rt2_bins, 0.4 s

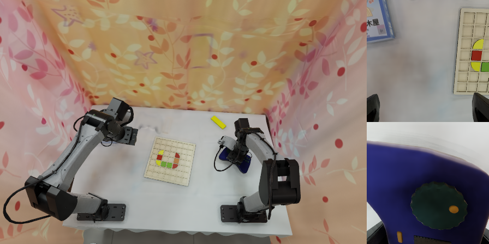R 255 -298 53, 0 -1 -100, 85 -53 1, 67. L 273 210 205, 22 -6 -97, -15 -99 2, 85. Camera -87 -22 991, 49 -2 -87, 1 -100 3

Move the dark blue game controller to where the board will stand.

0 158 167 132 128 128 152 108 128 105 105 131 140 123 34
